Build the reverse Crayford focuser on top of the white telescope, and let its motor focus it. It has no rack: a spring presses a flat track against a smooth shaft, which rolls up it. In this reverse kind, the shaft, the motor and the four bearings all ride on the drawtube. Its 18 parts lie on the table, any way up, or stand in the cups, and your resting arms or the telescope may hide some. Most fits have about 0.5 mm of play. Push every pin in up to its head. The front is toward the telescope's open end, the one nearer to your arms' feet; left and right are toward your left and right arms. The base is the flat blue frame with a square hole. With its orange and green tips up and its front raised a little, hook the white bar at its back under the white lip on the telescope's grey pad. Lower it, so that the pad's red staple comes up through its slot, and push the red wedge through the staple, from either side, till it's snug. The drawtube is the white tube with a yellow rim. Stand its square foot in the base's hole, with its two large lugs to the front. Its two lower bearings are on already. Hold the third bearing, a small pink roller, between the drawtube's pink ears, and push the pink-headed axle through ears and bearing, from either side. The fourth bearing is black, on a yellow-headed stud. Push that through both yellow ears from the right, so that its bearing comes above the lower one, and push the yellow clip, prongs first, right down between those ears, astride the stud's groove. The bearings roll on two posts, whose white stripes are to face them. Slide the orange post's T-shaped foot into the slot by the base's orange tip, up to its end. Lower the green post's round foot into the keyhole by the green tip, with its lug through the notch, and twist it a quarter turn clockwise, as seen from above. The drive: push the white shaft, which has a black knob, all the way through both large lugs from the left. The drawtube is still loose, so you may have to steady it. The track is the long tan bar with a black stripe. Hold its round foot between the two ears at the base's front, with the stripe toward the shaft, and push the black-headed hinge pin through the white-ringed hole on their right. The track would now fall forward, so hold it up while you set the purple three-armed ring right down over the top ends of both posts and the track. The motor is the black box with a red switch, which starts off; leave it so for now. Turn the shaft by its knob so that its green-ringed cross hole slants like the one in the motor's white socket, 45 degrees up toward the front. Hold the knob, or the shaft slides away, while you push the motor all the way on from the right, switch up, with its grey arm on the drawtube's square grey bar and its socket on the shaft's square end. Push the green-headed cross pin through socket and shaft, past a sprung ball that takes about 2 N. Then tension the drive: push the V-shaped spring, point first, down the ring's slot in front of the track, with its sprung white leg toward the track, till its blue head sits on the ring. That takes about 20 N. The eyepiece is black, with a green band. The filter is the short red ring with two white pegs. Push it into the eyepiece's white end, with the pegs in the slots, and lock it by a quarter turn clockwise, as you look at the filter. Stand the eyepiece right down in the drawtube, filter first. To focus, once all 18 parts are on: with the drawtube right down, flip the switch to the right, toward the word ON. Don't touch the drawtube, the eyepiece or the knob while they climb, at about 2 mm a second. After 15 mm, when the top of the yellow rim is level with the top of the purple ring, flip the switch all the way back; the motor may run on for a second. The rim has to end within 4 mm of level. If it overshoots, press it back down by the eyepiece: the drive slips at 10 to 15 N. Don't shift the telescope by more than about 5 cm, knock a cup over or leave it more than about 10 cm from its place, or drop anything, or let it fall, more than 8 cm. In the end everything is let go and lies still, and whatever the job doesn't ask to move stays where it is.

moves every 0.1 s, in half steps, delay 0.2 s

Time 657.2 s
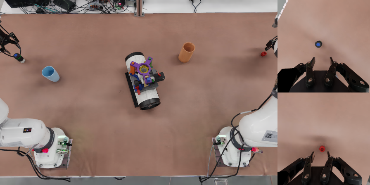C569 R725741424500600500598500521049e654624341 L302724409501600496575502567057e360604322

L463528520505494497500
L468526517505494497500
L472522515505496497500
L478518514504496498500
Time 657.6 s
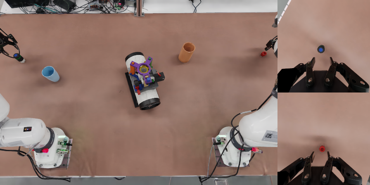C569 R725741424500600500598500521049e654624341 L295729411499600497573502568057e358608327

L482516512503496496500
L484514513504496495500
L484514513504496495500
L483514511505496497500
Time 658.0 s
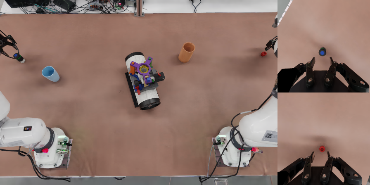C569 R725741424500600500598500521049e654624341 L292731412499600498573502569057e357610329

L488512511505496497500
L494508510504496495500
L498506508504498495500
L499502507503498496500
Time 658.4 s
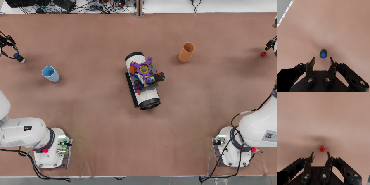C569 R725741424500600500598500521049e654624341 L290733412498600499572502569057e356611330

L499502507503498496500
L499502507503496496500
L500502504
hold
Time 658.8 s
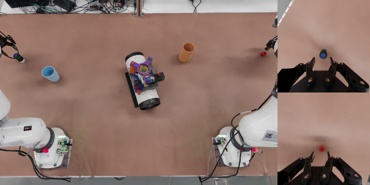C569 R725741424500600500598500521049e654624341 L290733413498600499572502569057e356612331

hold
hold
hold
hold
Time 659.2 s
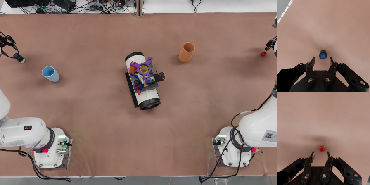C569 R725741424500600500598500521049e654624342 L290734413500600500571500570057e356613331

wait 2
R500524500 L502524499
R500542500 L501544497499498498500
R500556500 L501558497
R502558499 L496560500
R503544501 L493546504502498504500
R501534502 L491536505
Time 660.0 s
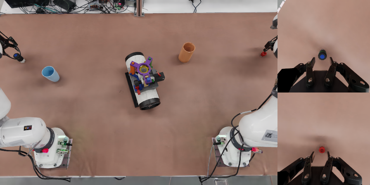C569 R725747424500600500598500521049e655626343 L291740412502600499571500571057e355615333

R501524506 L494526506
R499520507 L494522506
R499520507 L494520506
R500520509 L493518504
